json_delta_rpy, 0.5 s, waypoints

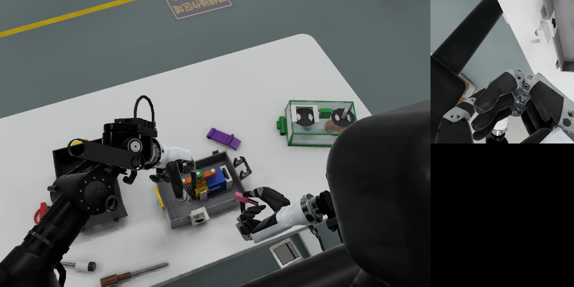R 342 -49 126, 90 13 -43, -42 53 -73, 8, tips -67 119 184, -75 155 202, -73 119 151, -92 124 140, -112 129 130. L 365 58 193, -62 -37 -69, 76 -49 -42, 40, tips 48 109 185, 52 184 195, 53 126 143, 74 131 135, 94 134 126. Camera -26 173 968, 51 -22 -83, -39 -92 0

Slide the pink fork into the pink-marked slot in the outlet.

{"right": {"position": {"x": 5.9, "y": 53.8, "z": 21.0}, "rotation": {"roll": -7.3, "pitch": -6.2, "yaw": 9.0}, "grip": 0.00}, "left": {"position": {"x": -0.9, "y": -1.4, "z": 0.4}, "rotation": {"roll": 0.0, "pitch": -0.1, "yaw": -0.3}, "grip": 0.49, "index": {"index_x": 0.0, "index_y": -0.5, "index_z": 0.0}}}
